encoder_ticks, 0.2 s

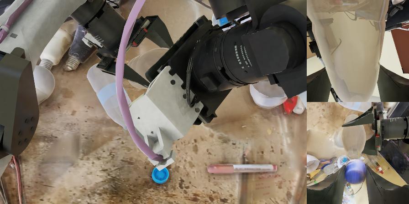R joints 26 78 94 -77 -10 -112, 285 -94 287, 35 35 -87, 54 68 50, 30. L joints -22 141 135 -87 54 -61, 355 -86 165, -34 -73 -59, 72 -61 34, 65. Camera -12 8 703, 49 -12 -86, -6 -99 10
2345,2941,3121,1169,1940,773,30,1792,3654,3583,1053,2660,1357,65

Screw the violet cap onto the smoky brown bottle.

2340,2945,3113,1167,1924,770,0,1793,3654,3583,1053,2660,1357,25
